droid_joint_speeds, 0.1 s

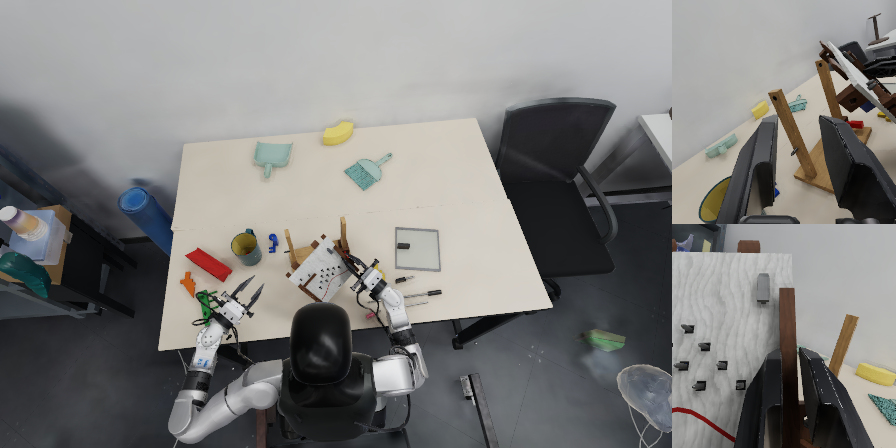R joints -18 -22 5 -10 20 -10 32, 321 -52 173, 64 72 26, 68 -70 24, 11. L joints 32 63 27 -28 -49 -28 -27, 236 183 223, 76 -64 12, -55 -73 -39, 27. Camera -85 -32 1110, 48 0 -88, -3 -100 -2

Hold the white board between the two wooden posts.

[0.01, 0.00, 0.00, 0.00, 0.00, -0.02, 0.00, 1.00, 0.17, 0.27, 0.10, -0.12, -0.74, 0.36, -0.18, 0.67]
